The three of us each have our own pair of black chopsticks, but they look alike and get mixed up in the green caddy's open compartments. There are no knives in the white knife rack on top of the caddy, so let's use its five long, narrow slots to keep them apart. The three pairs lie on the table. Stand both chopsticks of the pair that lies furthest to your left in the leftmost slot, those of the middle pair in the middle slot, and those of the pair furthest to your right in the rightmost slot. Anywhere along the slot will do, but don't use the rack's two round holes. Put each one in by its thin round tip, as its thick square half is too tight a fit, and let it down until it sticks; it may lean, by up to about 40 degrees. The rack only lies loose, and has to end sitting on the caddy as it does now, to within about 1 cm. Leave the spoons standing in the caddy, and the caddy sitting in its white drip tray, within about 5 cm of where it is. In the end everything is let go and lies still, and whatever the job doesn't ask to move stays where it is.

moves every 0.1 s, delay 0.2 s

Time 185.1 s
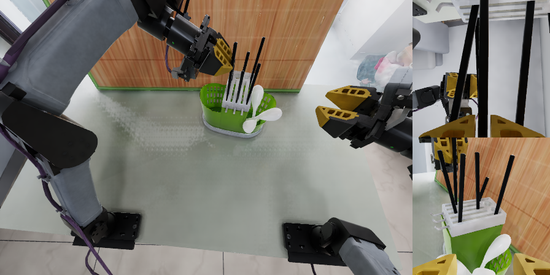C566 R557569301425512565563488576034 L514567322585547476530495595006

L501506500
L501506500
L501506500
L501506500
L501506500
L501505500
L501503500
L501502500
L501502500
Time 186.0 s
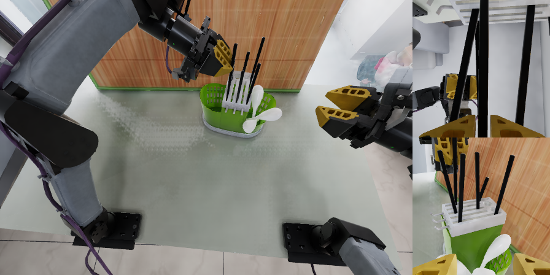C566 R557569301425512565563488576034 L514568322585547476530496595006

hold
hold
hold
hold
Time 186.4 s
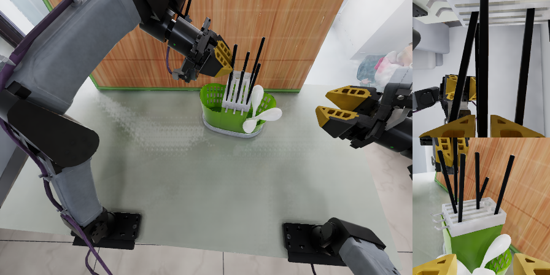C566 R557569301425512565563488576034 L514569323585547475530497595006

L500500499499500500530
L500499499499500500530
L500499499500500500521
hold
hold
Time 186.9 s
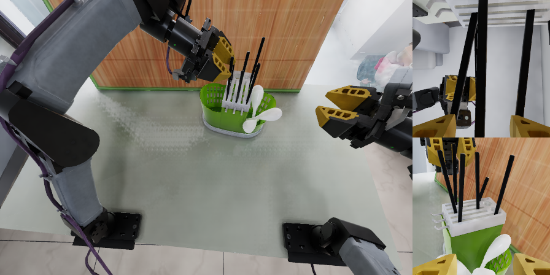C566 R557569301425512565563488576034 L514569323585547475530497595034

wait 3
L493499501499498500500
L486499504498497500500
L473499507497493501500
L461492509497490501500
